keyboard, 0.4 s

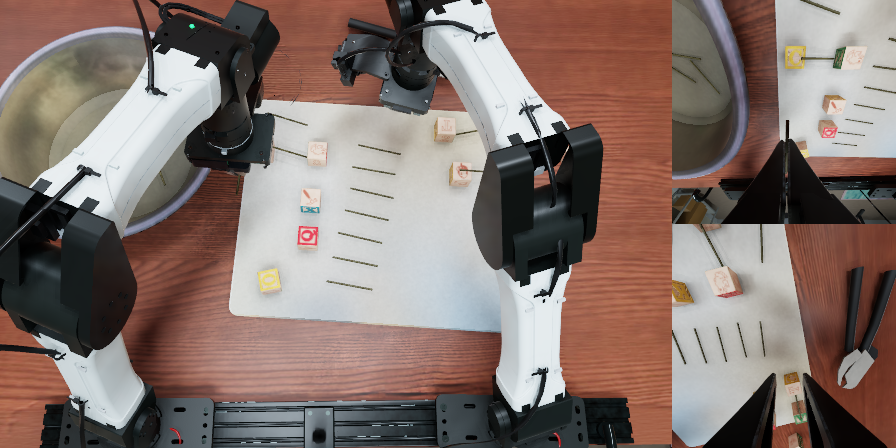R 103 746 434, -3 99 11, 25 -10 96, 26. L -123 720 312, -1 100 -5, 100 1 -8, 4. Camera 856, 1 95 31, 100 -1 0

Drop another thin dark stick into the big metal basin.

R> a7 f11 s14 k3 q1 l1 L> a53 r2 w21 e2 x2
